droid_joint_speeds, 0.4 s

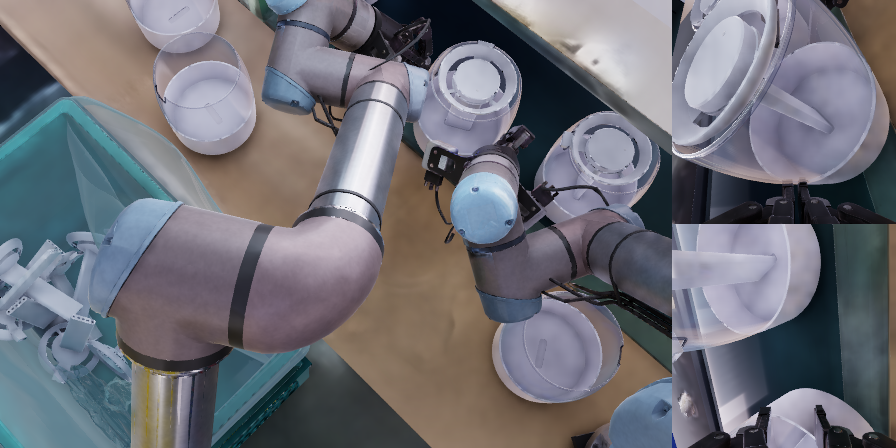R joints 98 -77 134 -179 -118 -30, 516 -190 111, 53 -40 -75, -32 73 -61, 37. L joints 64 -46 77 -134 -132 -46, 678 -118 117, -13 -68 -72, -30 72 -63, 6. Camera 148 156 1066, 30 -7 -95, -22 -98 0

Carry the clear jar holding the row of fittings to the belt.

[-0.09, 0.06, -0.07, -0.04, 0.04, -0.06, 0.59, -0.01, 0.12, -0.22, 0.09, -0.01, 0.00, 0.93]
